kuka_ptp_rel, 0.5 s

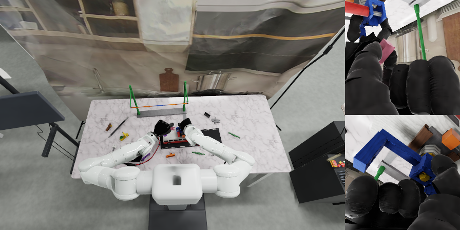R joints -58 -53 31 -111 -69 22 48, 449 -57 137, -4 21 -98, -100 -7 3, 30, tips 0 -141 199, -8 -167 189, -12 -132 120, 20 -127 119, 24 -145 107. L joints 55 -29 -18 -120 44 19 13, 412 25 233, 13 -72 -68, 90 -20 38, 12, tips -6 147 204, -2 160 189, -15 134 118, 3 130 110, 11 131 104. Camera -185 2 1382, 52 1 -85, -2 -100 -2

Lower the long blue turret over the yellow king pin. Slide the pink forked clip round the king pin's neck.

R: PTP_REL {A1 -0.48, A2 -0.24, A3 -0.20, A4 0.61, A5 -0.23, A6 0.03, A7 -0.97}
R: GRIP(0.0)
L: GRIP(0.0)
